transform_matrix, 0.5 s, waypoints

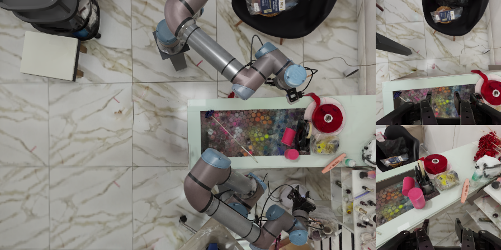R 348 -486 191, 43 37 -82, 64 -76 0, 51. L 366 44 402, 0 0 -100, 91 -42 0, 43. Camera 0 10 1981, -4 0 -100, 94 -35 -4
right matrix: 0.629 0.645 0.434 0.348 0.531 -0.764 0.366 -0.486 0.567 0.000 -0.823 0.191; gripper: 0.051
left matrix: 0.417 0.909 0.001 0.366 0.909 -0.417 -0.001 0.044 0.000 0.002 -1.000 0.402; gripper: 0.043

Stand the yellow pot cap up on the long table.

right matrix: 0.787 0.302 0.538 0.461 0.279 -0.952 0.126 -0.662 0.550 0.051 -0.834 0.118
left gripper: 0.044
